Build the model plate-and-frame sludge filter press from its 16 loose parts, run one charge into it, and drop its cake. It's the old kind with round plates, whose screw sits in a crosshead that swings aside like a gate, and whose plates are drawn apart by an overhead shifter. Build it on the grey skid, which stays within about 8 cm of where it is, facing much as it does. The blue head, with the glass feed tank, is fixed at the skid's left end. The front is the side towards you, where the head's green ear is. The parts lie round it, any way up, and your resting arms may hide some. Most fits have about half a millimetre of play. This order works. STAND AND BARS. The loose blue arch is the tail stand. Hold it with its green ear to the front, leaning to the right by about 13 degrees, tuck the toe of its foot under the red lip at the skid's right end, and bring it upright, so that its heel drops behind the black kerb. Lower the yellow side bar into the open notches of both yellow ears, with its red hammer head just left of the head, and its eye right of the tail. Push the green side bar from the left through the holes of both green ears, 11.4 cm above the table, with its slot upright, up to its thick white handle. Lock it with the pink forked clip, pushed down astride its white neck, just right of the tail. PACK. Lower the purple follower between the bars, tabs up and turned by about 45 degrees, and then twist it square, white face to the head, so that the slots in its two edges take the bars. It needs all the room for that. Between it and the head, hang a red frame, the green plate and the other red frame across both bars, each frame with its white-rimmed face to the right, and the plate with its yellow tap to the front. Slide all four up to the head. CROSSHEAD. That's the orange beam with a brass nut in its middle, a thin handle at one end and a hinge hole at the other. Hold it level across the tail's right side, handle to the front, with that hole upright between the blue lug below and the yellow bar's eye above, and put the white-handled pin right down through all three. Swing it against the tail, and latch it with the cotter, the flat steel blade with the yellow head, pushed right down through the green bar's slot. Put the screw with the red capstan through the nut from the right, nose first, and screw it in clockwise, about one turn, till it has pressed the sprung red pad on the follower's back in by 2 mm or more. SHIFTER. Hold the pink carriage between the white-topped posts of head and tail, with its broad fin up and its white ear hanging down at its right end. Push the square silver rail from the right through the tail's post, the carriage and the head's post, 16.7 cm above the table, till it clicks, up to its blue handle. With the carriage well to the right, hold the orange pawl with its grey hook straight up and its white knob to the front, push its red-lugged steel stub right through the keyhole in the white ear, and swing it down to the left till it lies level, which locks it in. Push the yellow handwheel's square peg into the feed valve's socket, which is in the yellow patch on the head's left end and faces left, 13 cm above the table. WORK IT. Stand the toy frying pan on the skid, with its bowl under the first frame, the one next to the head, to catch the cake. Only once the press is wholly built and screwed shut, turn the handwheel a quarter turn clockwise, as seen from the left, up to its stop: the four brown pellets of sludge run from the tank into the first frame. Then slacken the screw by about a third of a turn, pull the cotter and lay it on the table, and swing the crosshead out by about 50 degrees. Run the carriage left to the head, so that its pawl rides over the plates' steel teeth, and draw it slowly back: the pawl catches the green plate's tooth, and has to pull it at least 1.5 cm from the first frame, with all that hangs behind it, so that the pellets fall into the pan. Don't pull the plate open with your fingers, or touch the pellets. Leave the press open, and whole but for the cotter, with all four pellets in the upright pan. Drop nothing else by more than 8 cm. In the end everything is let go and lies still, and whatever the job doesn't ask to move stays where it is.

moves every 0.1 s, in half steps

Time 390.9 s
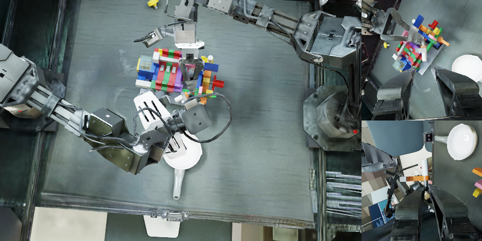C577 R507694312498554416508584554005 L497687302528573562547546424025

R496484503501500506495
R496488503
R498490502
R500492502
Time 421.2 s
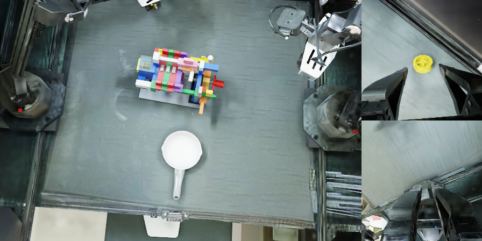C577 R575694330489599505549501587015 L479750411477592531580500560051

L497518505
L497518505
L496512503
L496512503
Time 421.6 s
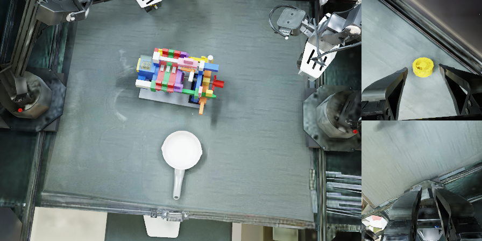C577 R575694330489599505549501587015 L478753411477592531580500560051

L496514503
L497510505
L498506500
hold
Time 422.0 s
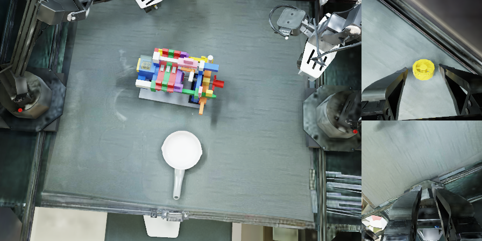C577 R575694330489599505549501587015 L478755412477592531580500560051

hold
hold
hold
L502500500500500500460
L502498500500500500460
